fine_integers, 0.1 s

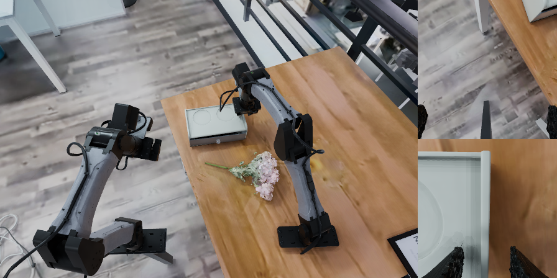R 478 -116 92, 15 1 -99, 14 -99 1, 38. L 256 245 220, 39 -9 -91, -22 -98 1, 94. Camera -143 29 952, 51 0 -86, -2 -100 -2
47751,-11562,9244,-31207,-2155,-2312,3803,25562,24544,22022,30073,-3276,6338,9400

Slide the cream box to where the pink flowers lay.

47799,-11468,8554,-31131,-2148,-2343,3812,25572,24532,22046,30065,-3279,6352,9400
